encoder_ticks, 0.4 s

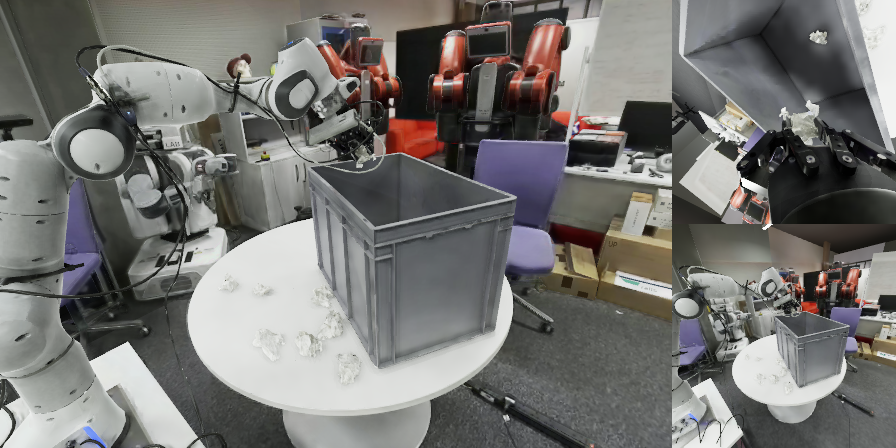R joints -13 21 3 -75 -3 131 -36, 794 -148 518, 54 -13 -83, -35 86 -37, 41. Camera 57 -757 742, 64 65 -41, 68 -73 -7
1901,2292,2086,1194,2015,3539,1633,41

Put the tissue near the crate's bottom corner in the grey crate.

1890,2327,2093,1228,2038,3544,1604,1
